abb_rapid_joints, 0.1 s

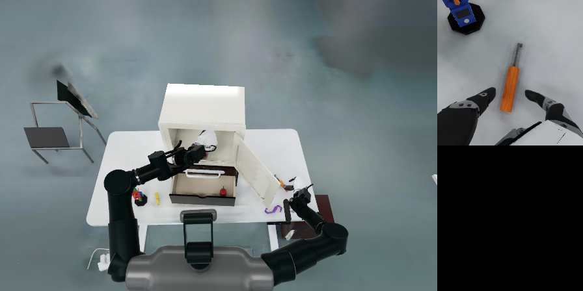R joints 44 -54 14 79 -48 -25 -28, 471 -417 56, 38 35 -85, 70 -72 1, 35, tips 10 110 203, 8 171 211, -5 121 139, -23 127 137, -41 133 146. L joints -103 16 -9 -76 130 -39 -4, 532 24 334, 57 31 -77, 49 -87 1, 40, tips 4 104 200, 5 172 205, 14 120 137, 31 123 129, 49 129 136. Camera -140 -47 1267, 57 0 -82, 2 -100 1
T_ROB_R: MoveAbsJ [43.6,-53.5,14.0,78.6,-47.9,-25.4,-28.0], vmax, fine, tool0;
T_ROB_R: g_MoveTo 35.0;
T_ROB_R: Set_thumb [9.8,109.9,203.3];
T_ROB_R: Set_index [7.6,171.4,211.3];
T_ROB_R: Set_middle [-5.0,120.9,138.8];
T_ROB_R: Set_ring [-22.8,127.0,136.7];
T_ROB_R: Set_little [-41.0,133.0,145.7];
T_ROB_L: MoveAbsJ [-102.9,16.4,-8.7,-75.9,130.0,-39.1,-4.3], vmax, fine, tool0;
T_ROB_L: g_MoveTo 40.3;
T_ROB_L: Set_thumb [4.4,104.1,200.0];
T_ROB_L: Set_index [5.4,171.9,204.8];
T_ROB_L: Set_middle [14.4,119.6,136.7];
T_ROB_L: Set_ring [30.7,123.1,129.3];
T_ROB_L: Set_little [49.3,128.9,136.0];

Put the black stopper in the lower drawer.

T_ROB_R: g_MoveTo 39.3;
T_ROB_R: Set_thumb [9.8,110.3,203.3];
T_ROB_R: Set_index [7.5,170.9,211.2];
T_ROB_L: MoveAbsJ [-100.7,16.2,-7.8,-76.1,130.9,-37.6,-2.9], vmax, fine, tool0;
T_ROB_L: g_MoveTo 40.0;
T_ROB_L: Set_thumb [4.4,104.9,200.0];
T_ROB_L: Set_index [5.4,171.8,204.8];
